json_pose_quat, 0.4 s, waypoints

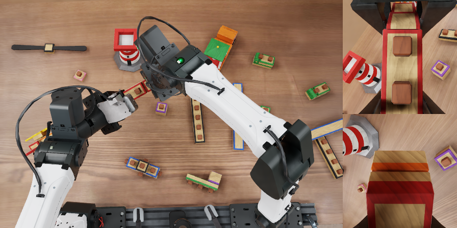R 356 57 175, 30 29 -91, -78 -48 -41, 31. L 303 133 190, 65 -56 -51, -76 -48 -45, 31. Camera 27 25 885, 31 -2 -95, -3 -100 1
{"right": {"position": [0.356, 0.057, 0.175], "rotation": [0.203, -0.857, 0.470, -0.065], "gripper": 0.031}, "left": {"position": [0.303, 0.133, 0.190], "rotation": [0.039, 0.705, -0.509, 0.492], "gripper": 0.031}}

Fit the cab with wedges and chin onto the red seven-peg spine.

{"right": {"position": [0.355, 0.057, 0.177], "rotation": [0.210, -0.857, 0.465, -0.069], "gripper": 0.000}, "left": {"rotation": [0.040, 0.705, -0.509, 0.492], "gripper": 0.000}}
